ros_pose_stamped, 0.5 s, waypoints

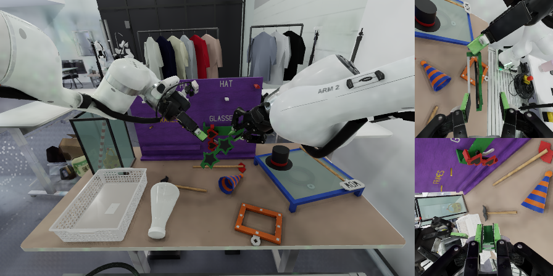R 466 -93 268, 51 54 -67, -25 -66 -71, 15. L 444 11 274, -35 -72 -60, -84 -5 55, 46. Camera -74 -17 558, 88 2 -48, 1 -100 -4
right_pose: {position: {x: 0.4658, y: -0.0930, z: 0.2683}, orientation: {x: -0.888, y: 0.220, z: -0.199, w: 0.352}}
right_gripper: {position: 0.0154}
left_pose: {position: {x: 0.4444, y: 0.0112, z: 0.2741}, orientation: {x: 0.718, y: -0.533, z: 0.081, w: 0.440}}
left_gripper: {position: 0.0462}

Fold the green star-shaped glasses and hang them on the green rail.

right_pose: {position: {x: 0.5201, y: -0.1093, z: 0.2866}, orientation: {x: -0.903, y: 0.179, z: -0.271, w: 0.282}}
right_gripper: {position: 0.0000}
left_pose: {position: {x: 0.3998, y: 0.0033, z: 0.3250}, orientation: {x: 0.699, y: -0.582, z: 0.087, w: 0.406}}
left_gripper: {position: 0.0465}
